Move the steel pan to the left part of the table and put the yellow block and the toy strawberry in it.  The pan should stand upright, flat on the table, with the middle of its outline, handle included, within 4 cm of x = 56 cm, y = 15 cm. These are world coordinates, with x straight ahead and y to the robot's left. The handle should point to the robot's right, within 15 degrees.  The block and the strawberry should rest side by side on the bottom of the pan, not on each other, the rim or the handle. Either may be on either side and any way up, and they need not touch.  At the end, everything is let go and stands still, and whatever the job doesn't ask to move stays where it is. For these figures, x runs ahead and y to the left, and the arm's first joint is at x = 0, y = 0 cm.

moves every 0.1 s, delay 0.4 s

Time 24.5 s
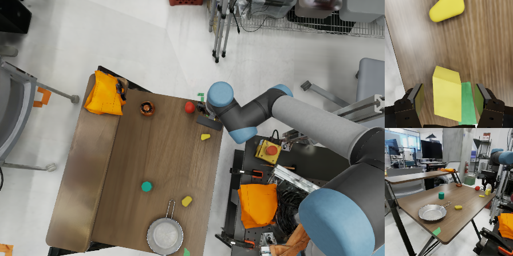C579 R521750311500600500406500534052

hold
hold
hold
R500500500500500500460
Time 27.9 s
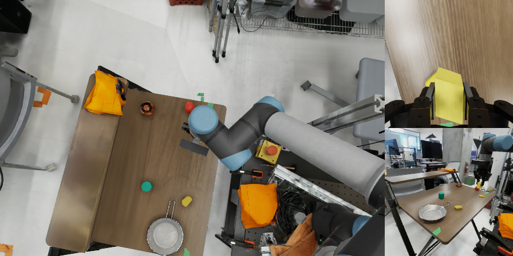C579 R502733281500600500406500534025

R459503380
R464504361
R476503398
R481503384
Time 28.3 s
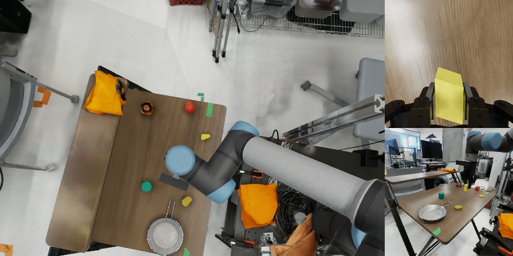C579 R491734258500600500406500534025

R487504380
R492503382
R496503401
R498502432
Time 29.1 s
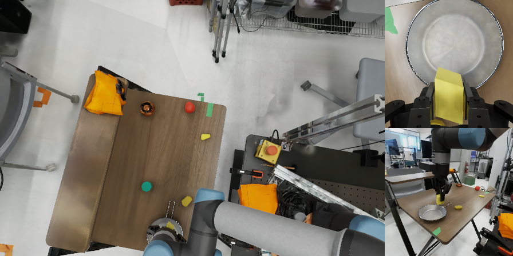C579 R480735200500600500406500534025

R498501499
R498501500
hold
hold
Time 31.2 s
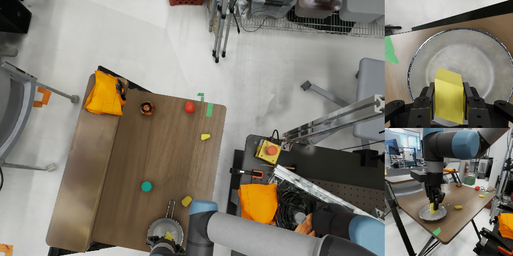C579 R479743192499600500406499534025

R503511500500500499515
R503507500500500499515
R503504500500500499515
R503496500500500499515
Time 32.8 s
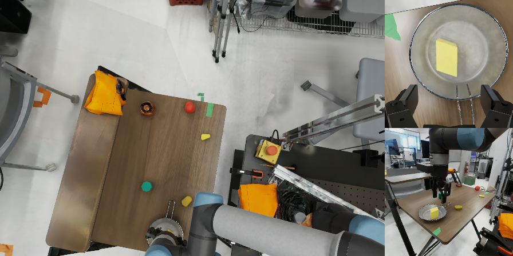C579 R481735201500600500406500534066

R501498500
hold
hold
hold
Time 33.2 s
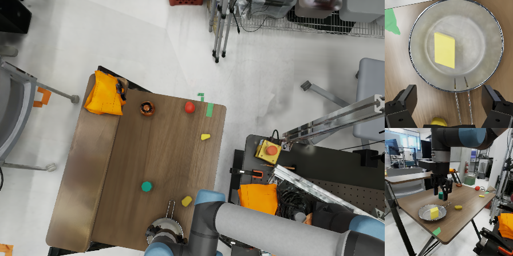C579 R481733202500600500406500534066

hold
R499501502
R497502511500498499500
R494502524500496499500
R490503541500493499500
R487504559500491500500
R485504577500488500500
R486505594500486500500
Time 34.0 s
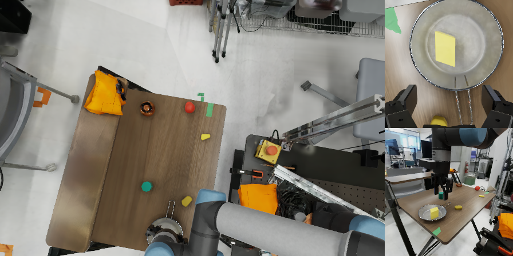C579 R481733203500600500406500534066

R488506608500484500500
R493507620500483500500
R499508630500482500500
R501507602500486500500
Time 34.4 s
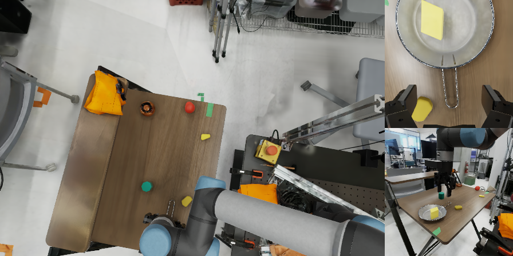C579 R478733215500600500404500527066

R507507606500485500500
R513508611500484500500
R520508621500483500500
R527509629500482500500
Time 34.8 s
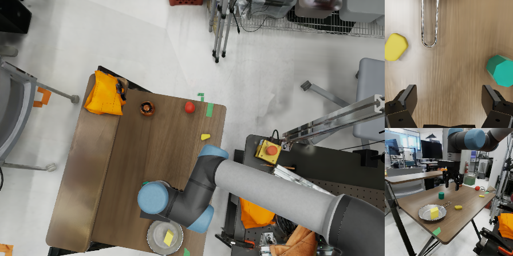C579 R476734242500600500401500514066

R523508601500486500500
R528508599500486500500
R532508595500486500500
R537508596500486500500
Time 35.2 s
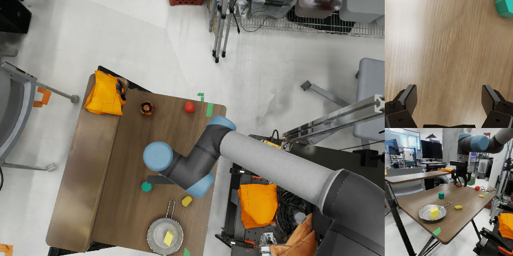C579 R479736268500600500400500501066

R539508593500486500500
R538508583500488500500
R533507569500490500500
R525506551500493500500
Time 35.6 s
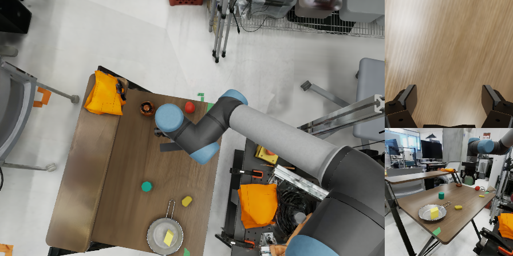C579 R486737293500600500401500488066

R516505533500495500500
R509504520
R504503511
R502502506
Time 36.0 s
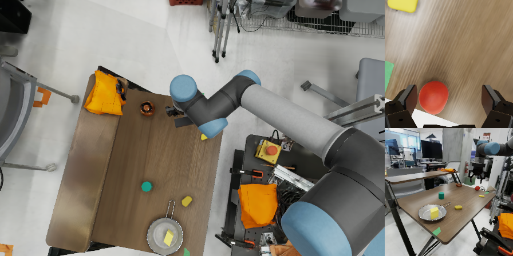C579 R495739313500600500402500478066

R500502503
R500502502
hold
hold
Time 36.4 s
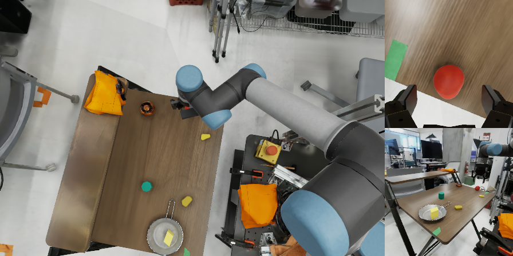C579 R498739319500600500403500475066

hold
hold
hold
hold
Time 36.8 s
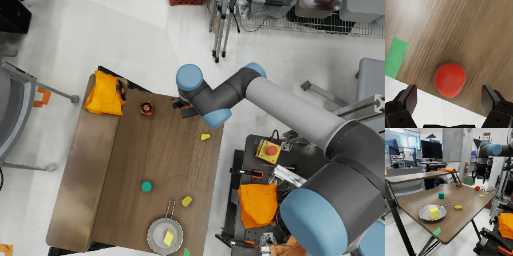C579 R498740320500600500403500474066

R499505499500503500500
R499509499500506500500
R499513499500508500500
R500516499500507500500
R500517498500505499500
R500517498
R501516498
R501515498
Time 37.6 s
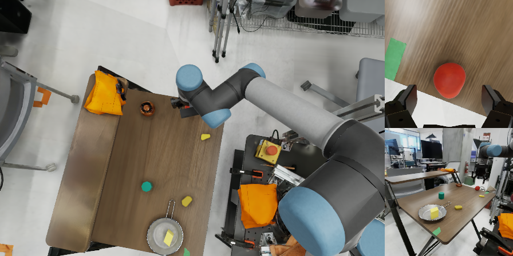C579 R498741320500600500402500479066

R501513498
R501512497
R501511497
R501511497
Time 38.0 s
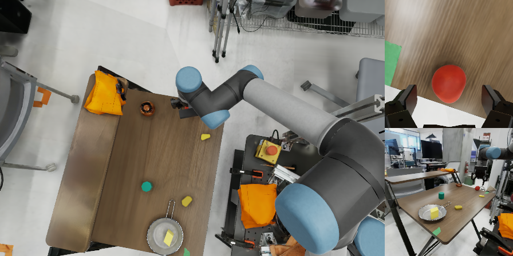C579 R498745320500600500402500481066

R501510497
R501510498
R501509498
R501508498
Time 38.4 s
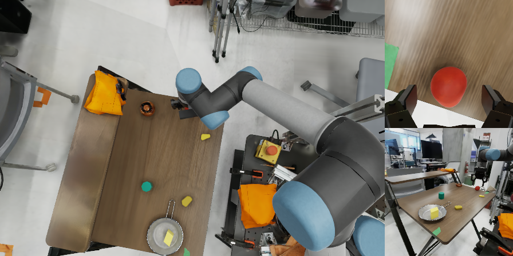C579 R498747320500600500402500482066

R501507498
R501507498
R502507497
R502507497
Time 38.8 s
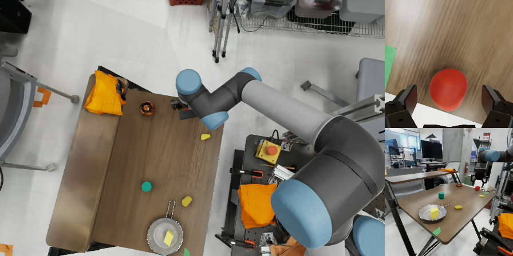C579 R497749320500600500402500482066

R502507497
R501506498
R501506498
R501506498
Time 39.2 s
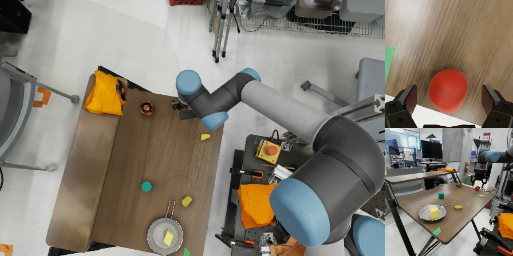C579 R497750320500600500402500482066

R501506498
R501506498
R501505498
R501504498
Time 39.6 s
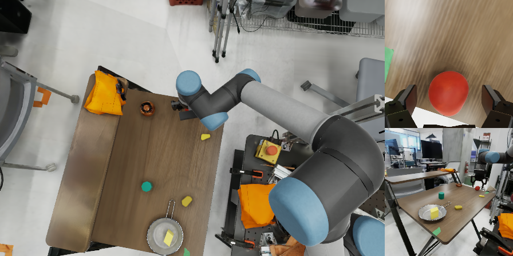C579 R498751320500600500402500482066

R501504498
R501503498
R501503498
R501502498
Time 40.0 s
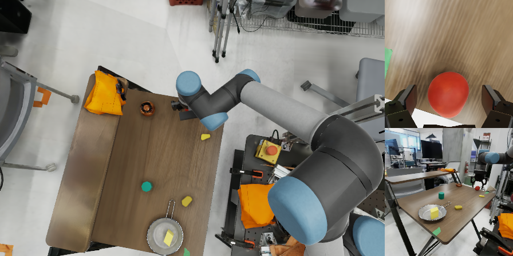C579 R497752320500600500402500482066

hold
hold
hold
hold
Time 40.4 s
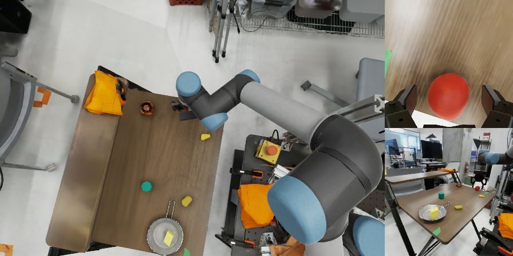C579 R498753320500600500402500482066

hold
R500499501500500501460
R500499501500500501460
R500492501500500501460
R500484501
R500469498500500500460
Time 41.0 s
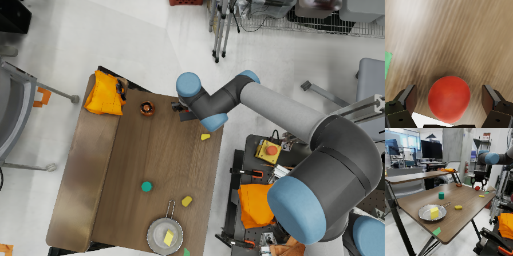C579 R498753319501600500402501482066

R499456496500500500460
R496447479500500500463
R492441464500500500464
R492452466500500501464
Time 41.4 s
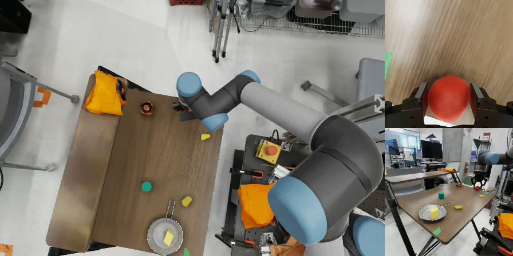C579 R498752319500600500402500482039

R494466473
R496479483
R498488491
R499493496
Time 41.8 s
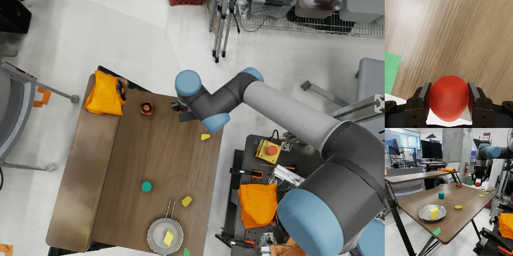C579 R497740314501600499402500482036

R499495498
R500498500
hold
hold
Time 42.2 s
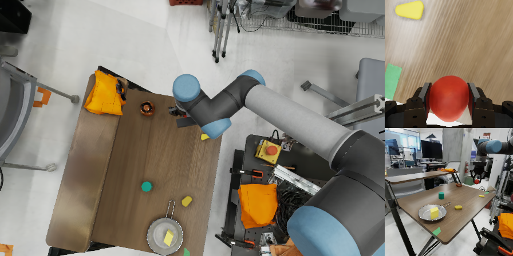C579 R496735310500600499402500482036

R500502501
R500502501
R500502501
R500502501
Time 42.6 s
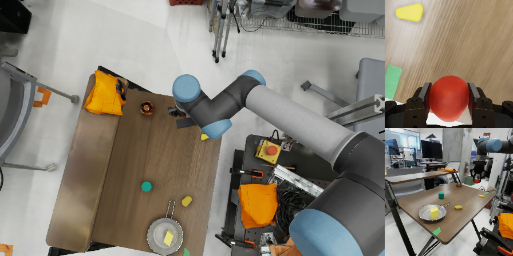C579 R496735310500600499402500482036

R500502501
hold
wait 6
R495499493501497500490
R481500470501491500490
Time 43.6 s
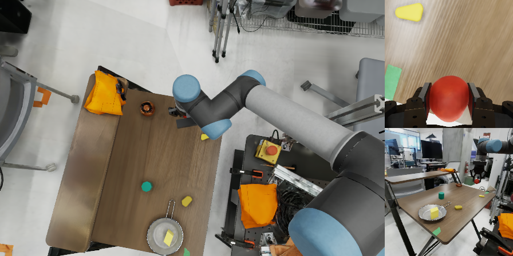C579 R496735310500600499402500481036

R461501435500481500490
R443502393500470500490
R450501404500474500490
R444502372500466500490
R459500401500474500490
R456501368500466500490
R468500397500474500490
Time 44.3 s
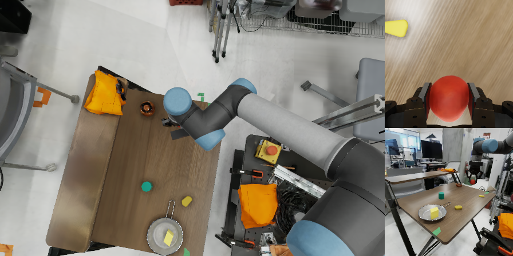C579 R488736297500600500405500469036

R468501363500466500490
R478500393500473500490
R481501364500466500490
R488500395501474500490
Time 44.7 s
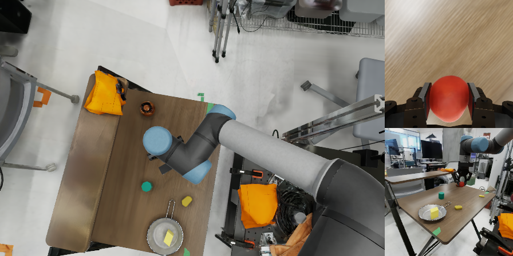C579 R475737267500600499417500444036

R493501374501468500490
R499501365500466500490
R502500391500473500490
R506500396500474501490
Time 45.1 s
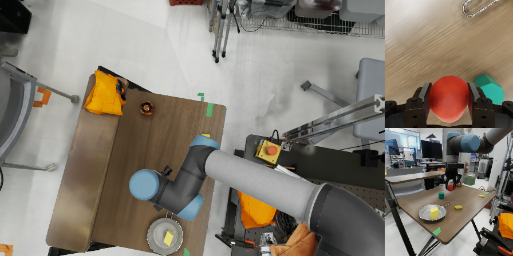C579 R469737238501600499434500425036

R508499419500480501490
R507499443500486501490
R506498463500491500490
R504498479500495500490
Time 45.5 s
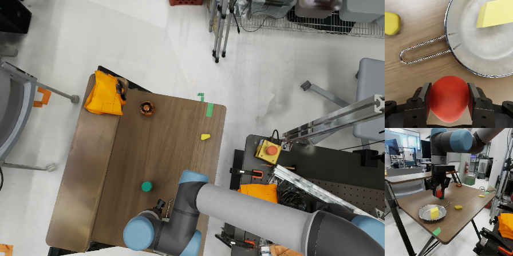C579 R468738213501600500452500412036

R503497489
R502497494
R502497497
R502498498
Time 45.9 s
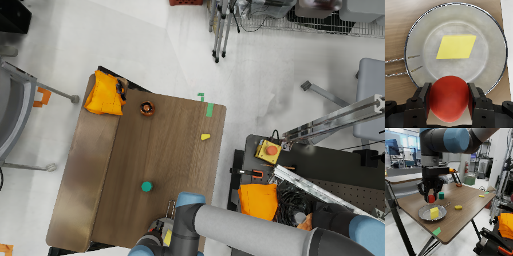C579 R469739197500600500465500406036

R502498499
hold
hold
hold
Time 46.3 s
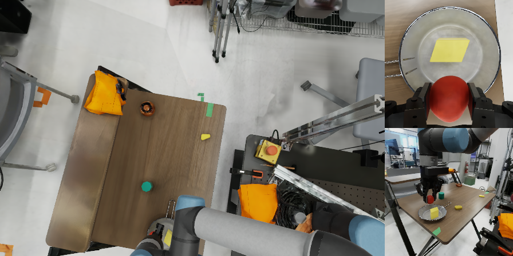C579 R470738196500600500466500406036

hold
hold
R499507501
R499513501
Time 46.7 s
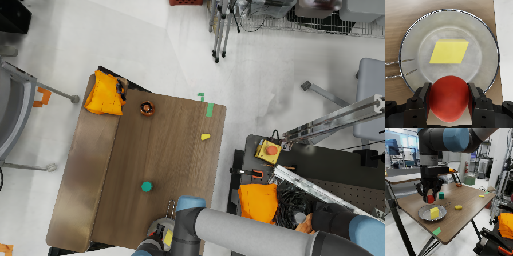C579 R470738196500600500466500406036

R499519501
R500523500
R500526500
R500527500
R500528500
R501529500
R501528500
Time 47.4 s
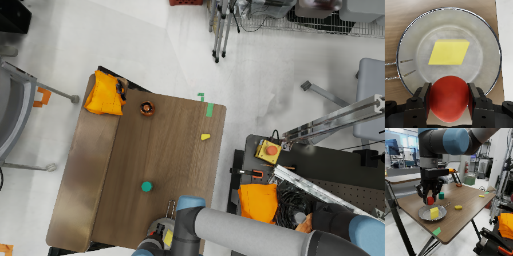C579 R470741196500600500466500406036

R501524500
R501520500
R501516500500500500515
R500512500500500500515
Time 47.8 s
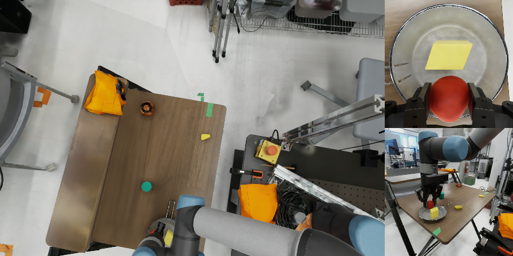C579 R470747196500600500466500406036

R500509500500500500515
R500506501500500500515
R501497500500500499515
R501489500
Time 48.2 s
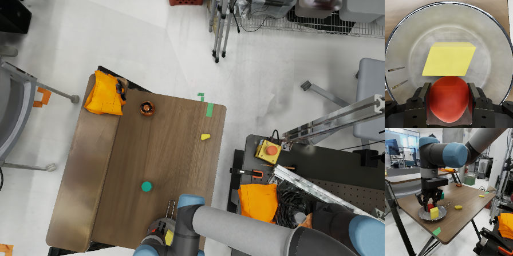C579 R470750196500600500466500406036

R501467500
R500446501
R498427501
R498415501
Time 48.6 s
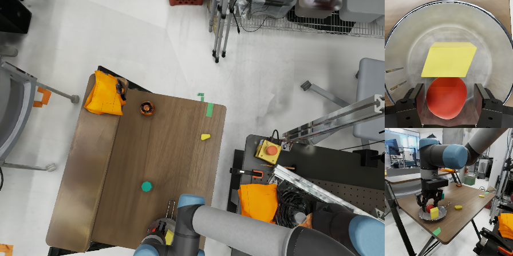C579 R470751196500600500466500406050

R498430501
R498449501
R498469501
R497483501
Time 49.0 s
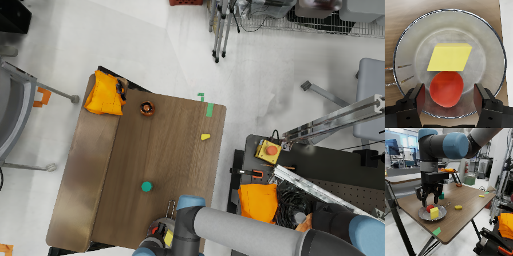C579 R471741196501600500466500406050

R497490501
R497494501
R498497501
hold
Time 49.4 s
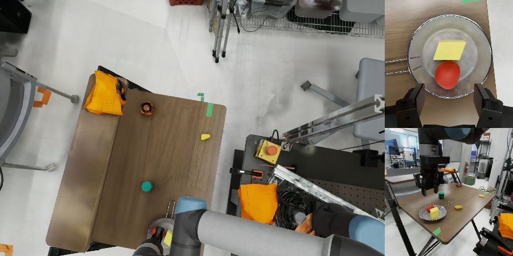C579 R471728196501600500466500406050

hold
R500502500
R500503500
R500503500
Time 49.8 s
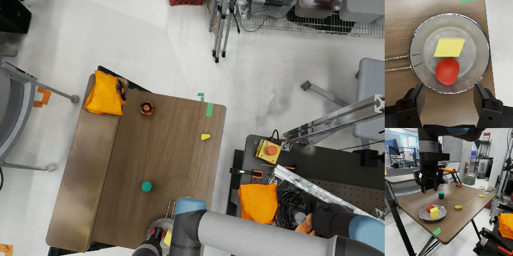C579 R470726196501600500466500406050

R501503500
R501503500
R501503500
R502503500
R502503499
R502502499
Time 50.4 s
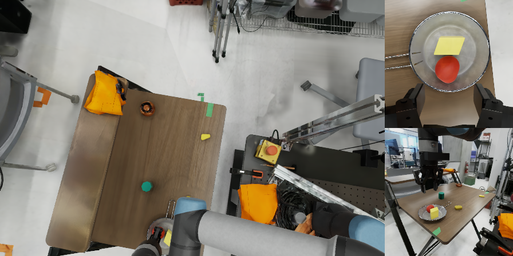C579 R470725196500600500466500406050

hold
hold
hold
hold
hold
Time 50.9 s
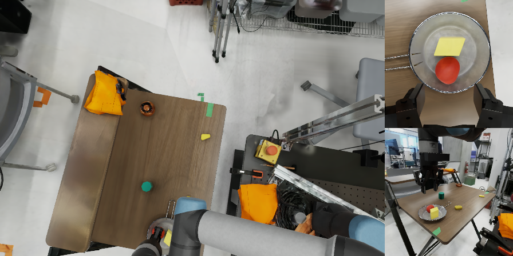C579 R470726196500600500466500406050

hold
hold
hold
hold
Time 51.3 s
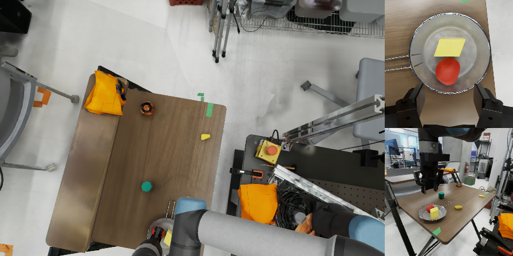C579 R470726196501600500466500406050

hold
hold
hold
hold
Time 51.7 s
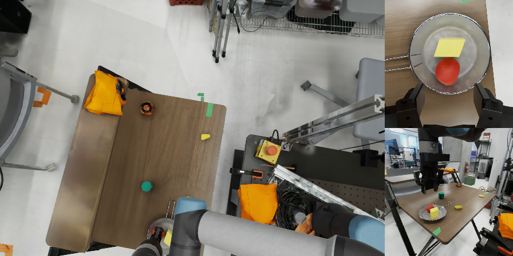C579 R470726196501600500466500406050

hold
hold
hold
hold
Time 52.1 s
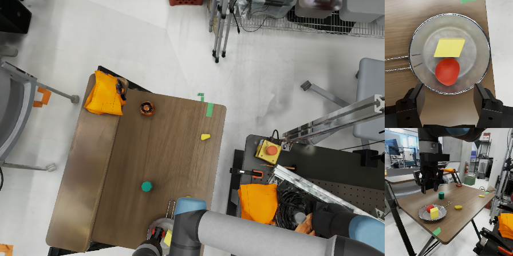C579 R470726196501600500466500406050

done
